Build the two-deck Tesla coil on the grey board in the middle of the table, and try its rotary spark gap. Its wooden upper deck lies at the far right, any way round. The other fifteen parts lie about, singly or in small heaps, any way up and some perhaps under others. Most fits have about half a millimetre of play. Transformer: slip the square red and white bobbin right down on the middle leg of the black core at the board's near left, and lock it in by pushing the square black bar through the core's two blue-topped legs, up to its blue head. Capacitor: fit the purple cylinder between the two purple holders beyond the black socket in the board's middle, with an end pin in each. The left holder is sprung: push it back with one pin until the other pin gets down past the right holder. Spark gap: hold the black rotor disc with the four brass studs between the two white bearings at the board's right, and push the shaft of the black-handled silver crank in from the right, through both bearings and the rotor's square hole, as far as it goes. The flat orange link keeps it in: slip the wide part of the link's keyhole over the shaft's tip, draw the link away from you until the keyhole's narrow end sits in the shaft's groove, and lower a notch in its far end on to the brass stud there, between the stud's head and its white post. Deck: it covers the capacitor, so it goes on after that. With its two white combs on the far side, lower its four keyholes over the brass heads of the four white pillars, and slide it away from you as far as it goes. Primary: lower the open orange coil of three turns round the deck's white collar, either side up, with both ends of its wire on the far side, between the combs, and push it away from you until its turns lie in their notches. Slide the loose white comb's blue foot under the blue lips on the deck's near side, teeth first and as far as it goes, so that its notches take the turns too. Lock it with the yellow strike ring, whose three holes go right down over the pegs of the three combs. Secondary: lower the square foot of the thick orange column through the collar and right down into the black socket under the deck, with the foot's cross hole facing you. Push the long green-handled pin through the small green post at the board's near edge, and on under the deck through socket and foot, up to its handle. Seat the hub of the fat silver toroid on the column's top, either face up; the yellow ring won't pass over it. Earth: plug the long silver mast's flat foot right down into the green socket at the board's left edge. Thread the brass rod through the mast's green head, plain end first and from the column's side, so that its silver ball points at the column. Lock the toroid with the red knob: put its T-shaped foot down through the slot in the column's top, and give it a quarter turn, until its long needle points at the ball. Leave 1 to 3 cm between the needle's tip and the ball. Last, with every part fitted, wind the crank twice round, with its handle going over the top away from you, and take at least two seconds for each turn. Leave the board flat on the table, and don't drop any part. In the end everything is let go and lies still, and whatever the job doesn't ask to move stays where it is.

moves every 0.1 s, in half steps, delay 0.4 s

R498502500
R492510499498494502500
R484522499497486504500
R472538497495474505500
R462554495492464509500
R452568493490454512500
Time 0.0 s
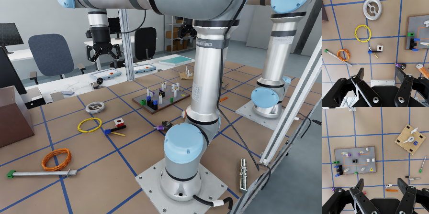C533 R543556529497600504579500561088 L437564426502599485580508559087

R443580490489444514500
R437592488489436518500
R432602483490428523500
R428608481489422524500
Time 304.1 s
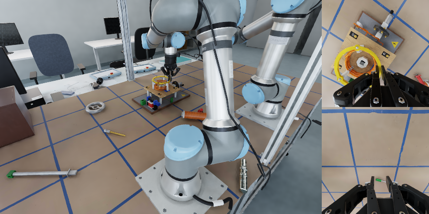C533 R603608548526594523435500576034 L515609500499600500595501470010

hold
hold
hold
hold
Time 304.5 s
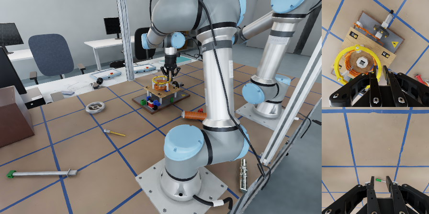C533 R603608548526594523435500576034 L515609500499600500595501470023

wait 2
L500488500
L500476500
L502464500
L502460500
L502456500
L502454500
L502450500
L502448500
L502446500
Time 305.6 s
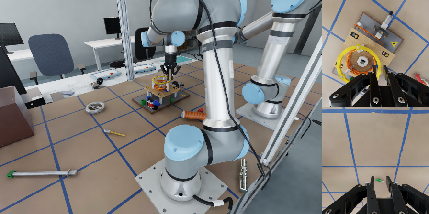C533 R603608548526594523435500576034 L515605500499600500595501470023

L502446500
L502456500
L502456500
L502456500
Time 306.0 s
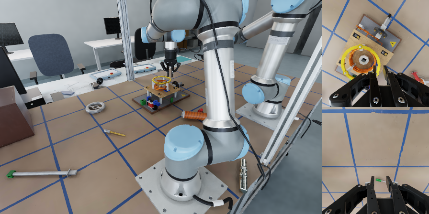C533 R603608548526594523435500576034 L515600500499600500595501470023

L502452498
L502450498
L502448498
L502448500
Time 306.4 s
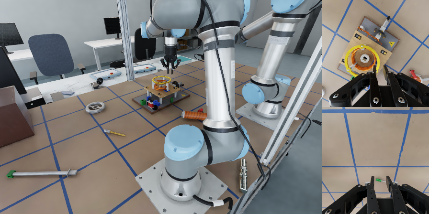C533 R603608548526594523435500576034 L515594500499600500595501470023

L500452500
L500452500
L502452500
L502450500
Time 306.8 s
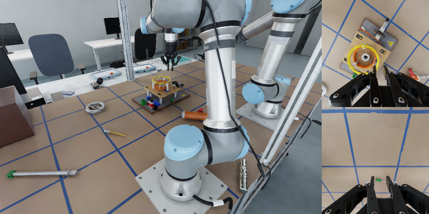C533 R603608548526594523435500576034 L515589500499600500595501470023

L502448500
L502448500
L502452500
L502464498
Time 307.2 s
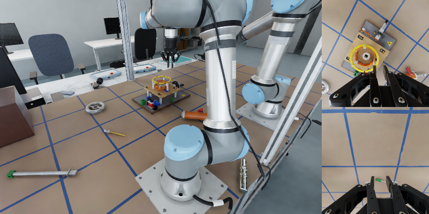C533 R603608548526594523435500576034 L515584500499600500595501470023

L502476498
L502486498
L502490500
L502494500
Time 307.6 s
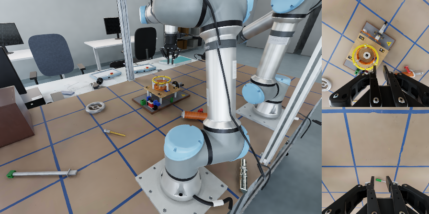C533 R603608548526594523435500576034 L515578500499600500595501470023

L502496500
hold
hold
hold
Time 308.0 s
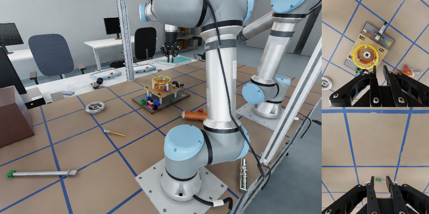C533 R603608548526594523435500576034 L515577500499600500595501470023

hold
L498504498
L499510494498504500500
L500522488497512495500
L502538478493520493500
L504552468490528488500
L506568458487536483500
L509580449486544479500
